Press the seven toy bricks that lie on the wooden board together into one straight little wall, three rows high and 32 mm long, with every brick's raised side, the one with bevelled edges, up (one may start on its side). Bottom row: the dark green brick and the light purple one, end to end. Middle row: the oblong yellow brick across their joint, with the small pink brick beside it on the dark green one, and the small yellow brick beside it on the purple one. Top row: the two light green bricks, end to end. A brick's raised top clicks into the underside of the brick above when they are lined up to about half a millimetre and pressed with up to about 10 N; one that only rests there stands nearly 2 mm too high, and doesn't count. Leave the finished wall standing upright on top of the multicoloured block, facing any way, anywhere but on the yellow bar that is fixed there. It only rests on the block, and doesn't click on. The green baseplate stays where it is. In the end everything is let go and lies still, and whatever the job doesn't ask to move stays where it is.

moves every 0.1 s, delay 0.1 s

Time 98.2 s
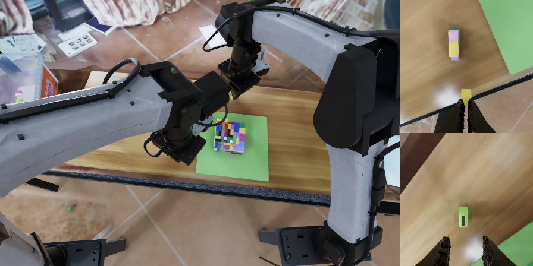C565 R527630341500600499560500420029 L489625291497600498582501443006

L499508509
L499504508
L498502506
L497501505
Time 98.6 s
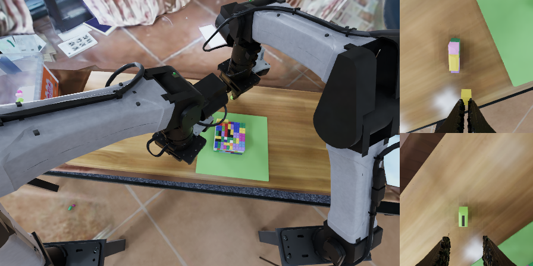C565 R527630341500600499560500420029 L490628293498600499582501443006

L496500504
L496500503
L496500503
L496500503
L496500503
L496500503
L497500503
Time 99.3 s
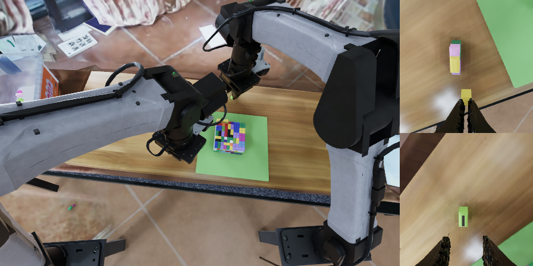C565 R527630341500600499560500420029 L490628293498600499582501443006

L498500502
hold
hold
hold
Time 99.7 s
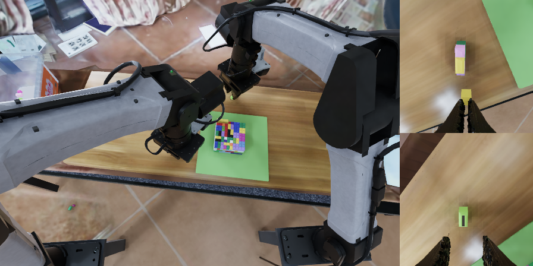C565 R527630341500600499560500420029 L489628294498600499582501443006

L500503501
L499506502
L499508503
L499509504
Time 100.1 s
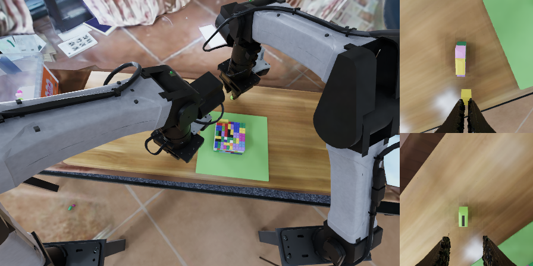C565 R527630341500600499560500420029 L489629294498600499582501443006

L500509504
L500507503
L500505503
L500504503
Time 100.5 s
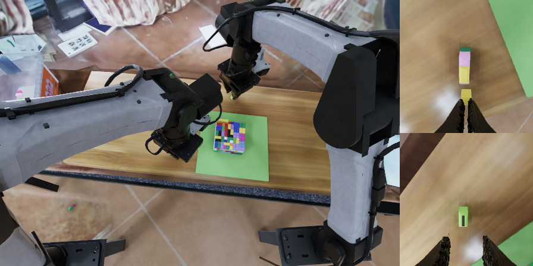C565 R527630341500600499560500420029 L488631295498600499582501443006

L500503502
L500503501
L500502500
hold
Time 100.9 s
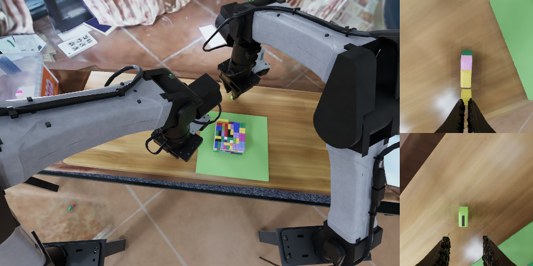C565 R527630341500600499560500420029 L488632295499600499582501443006

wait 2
L500502500
L500503501
L501503501
L500503501
L500502501
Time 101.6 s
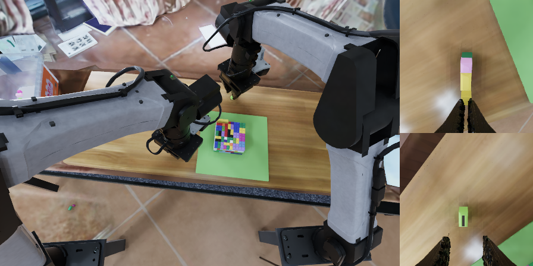C565 R527630341500600499560500420029 L488633295498600499582501443006

L500502501
hold
hold
hold
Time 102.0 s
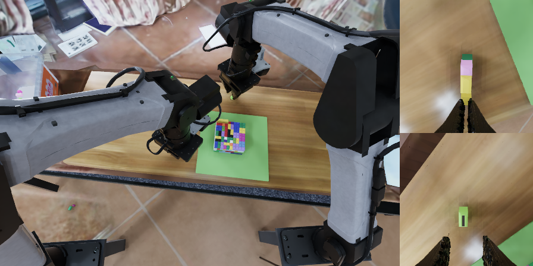C565 R527630341500600499560500420029 L489633296498600499582501443006

hold
L500501500501499500496
L501501501
L501501501
L501500501501499499496
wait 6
L502499502
L502499502
L503498503
L503498503
L503498503
L503498503
L503498503
L503498503
L503498503
L503498503
L503498503
L503498503
L503497504
L503497504
L504497505
L504497505
L504497505
L504497505
L504496505
L504497505
L503497503
L503496503
L503495503
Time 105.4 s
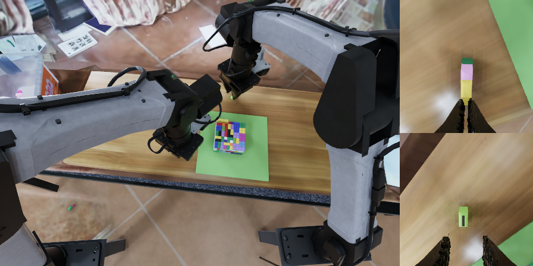C565 R527630341500600499560500420029 L489634296499600499582501443006

L503495503
L503495503
L503495503
L503495503
L503496501
L501498500
hold
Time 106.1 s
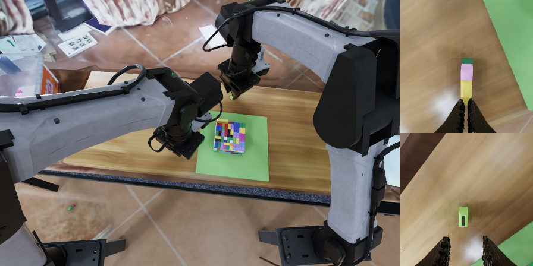C565 R527630341500600499560500420029 L490633297499600500582501443006

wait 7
L501500500
hold
L500503499
L499505498499501501496
L497508496
L495511495497501503496
L493515493496501504496
L491518491495501505496
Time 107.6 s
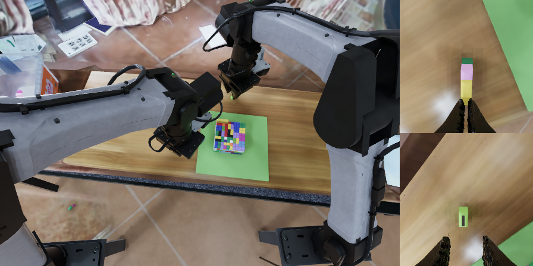C565 R527630341500600499560500420029 L490633297500600500582500443006

L490520490495501505496
L489522488494501506496
L489522488494501506496
L488522488494501506496
L495509494497501502496
L501496500501501499496
L500497500
L500497500
L500497499
L500497499
L500497499
L500497499
L500497499
L500497499
L500497499
L500497499
L500497499
L499498499
L499497500
L499498500
L500498499
L500498499
L500497499
L499497500
L499498500
L499498500
L500498499
L500498499
L499498499
L499498499
L499498499
R502505501 L500499499
R503511503 L500501500
R503515505 L500501500500500500519
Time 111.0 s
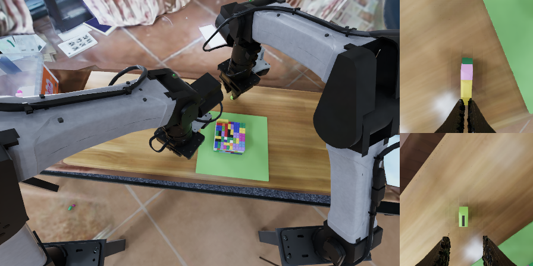C565 R527630341499600500559500420029 L490634297499600500582501443006

R504519504 L500501500500500500519
R504519502 L499494499500500500514
R504517500 L499487499
R503513499 L500476500
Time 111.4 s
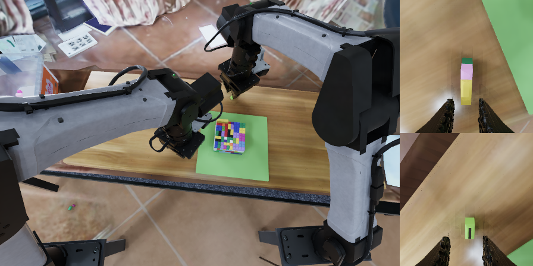C565 R527633343499600501559501419029 L490634297500600500582500443023

R503511498 L500465500
R502510497 L486451502500487500500
R503510496 L470443502498475501500
R503510496 L451444503497464502500
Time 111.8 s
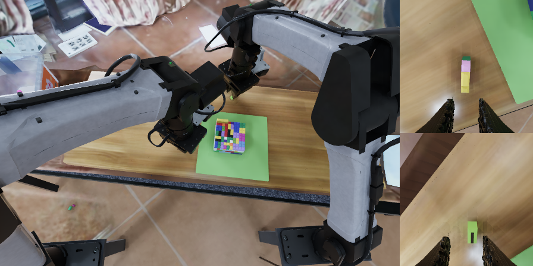C565 R527633343499600501559502419029 L490625299502600503585500447023

R503510496 L440448505495458503500
R503509496 L433458503494456503500
R503509496 L431465502494456503500
R503509496 L429472502494456503500
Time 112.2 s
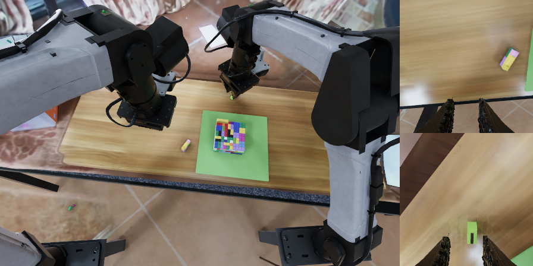C565 R527634343499600501559502419029 L473610304502600504599499484023

R502509496 L428476502494457502500
R502509497 L426482502494457502500
R502508497 L425486502494458501500
R502506498 L424490503494458501500
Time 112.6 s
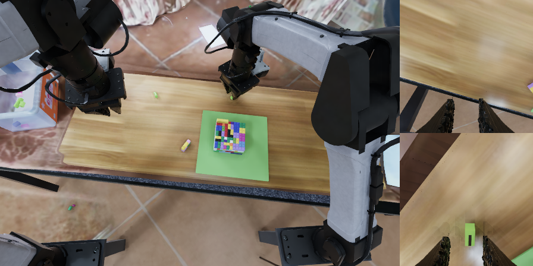C565 R527634343499600500559501419029 L450603309500600503595499530023

R502506498 L425493503495459500500
R502506498 L451494499495472500500
R502506498 L478494496496485500500
R502506498 L498495494496495499500
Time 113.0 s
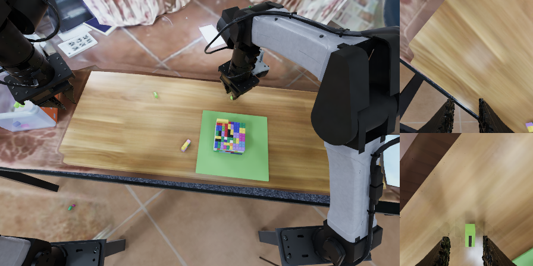C565 R527634343499600500559501419029 L427602312499600502577500564023

R502506498 L503497493496498500500
R501505498 L503498493496498500500
R501504498 L503498493496499500500
L503498493496499500500
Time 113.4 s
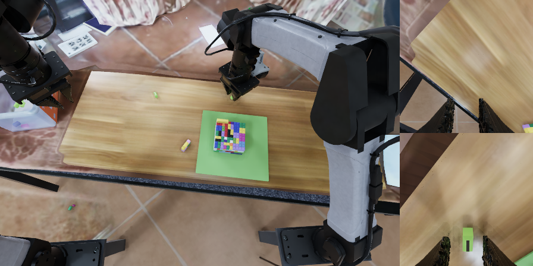C565 R528636343500600499559500420029 L427602312499600502575499566023

L503498493496499500500
L503498493496499500500
L503498493496499500500
L503498493496500500500
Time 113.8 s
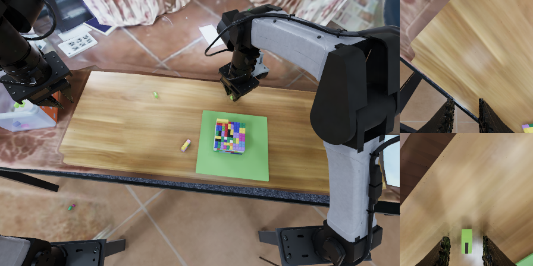C565 R528636342500600499559500420029 L427602312499600502575499566023

L503498493496500500500
L503498493496500500500
L503498493496500500500
L503498493496500500500
L502498494497500500500
L501499496
L500500498
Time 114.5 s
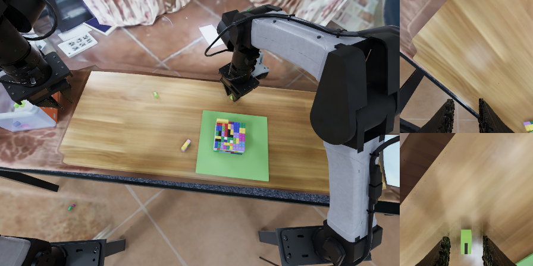C565 R528636342500600499559499420029 L427601311499600500575501566023

hold
hold
R500499500500500500471
R500499500500500500471
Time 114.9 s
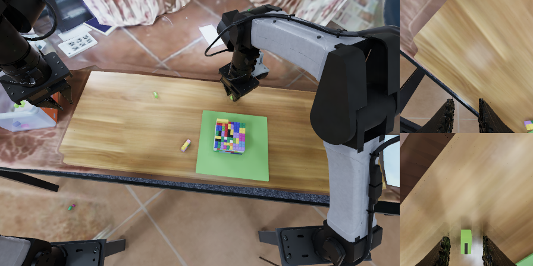C565 R528636342500600499559499420020 L427601311499600500575501566023

R500499500500500500490
R500499500500500500495
R500499500500500500495
R500499500500500500495
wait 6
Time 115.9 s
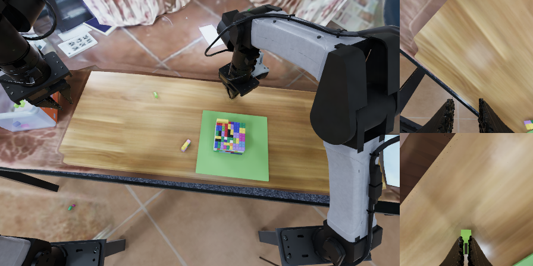C565 R528636342500600499559500420006 L427601311499600499575501566023

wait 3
R499490500
R500480500
R500467500
R499458501
